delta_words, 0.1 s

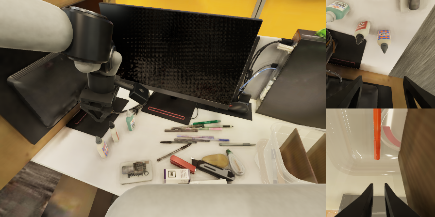R 536 459 256, 4 95 30, -97 -3 24, 14. L -164 319 299, -26 97 1, -3 0 -100, 55. Base. Camera 538, 0 72 69, 100 0 0

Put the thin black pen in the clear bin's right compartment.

R left 2 up 27 near 5 tipnear 1 close 1 L right 0 tipaway 0 open 1
